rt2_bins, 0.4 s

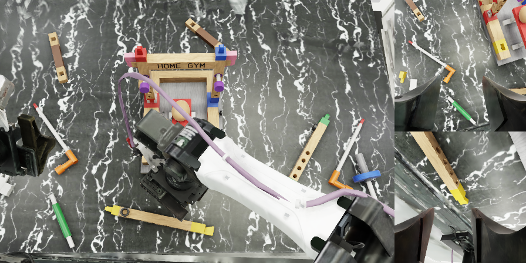R 163 -11 98, -15 20 -97, 78 -58 -24, 50. L 241 246 249, 77 -24 -59, -23 -97 8, 54. Camera 61 -27 803, 34 0 -94, 4 -100 2

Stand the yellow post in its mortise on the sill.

0 113 148 104 90 137 167 113 128 128 128 128 129 129 101
